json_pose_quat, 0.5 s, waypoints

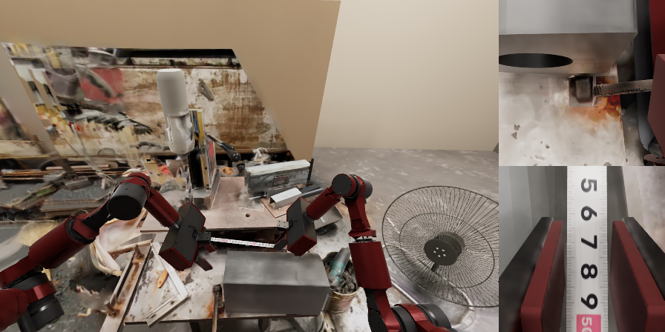R 547 -103 206, 6 50 -87, 99 -13 -1, 15. L 475 108 235, -2 -50 -87, -100 4 0, 51. Base. Camera 87 0 781, 85 -1 -52, 0 -100 1
{"right": {"position": [0.547, -0.103, 0.206], "rotation": [0.172, -0.727, -0.636, -0.193], "gripper": 0.015}, "left": {"position": [0.475, 0.108, 0.235], "rotation": [0.187, 0.668, -0.698, 0.176], "gripper": 0.051}, "base": [0.000, 0.000, 0.000]}

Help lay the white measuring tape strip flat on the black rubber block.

{"right": {"position": [0.461, -0.228, 0.230], "rotation": [0.181, -0.700, -0.665, -0.185], "gripper": 0.011}, "left": {"gripper": 0.050}}
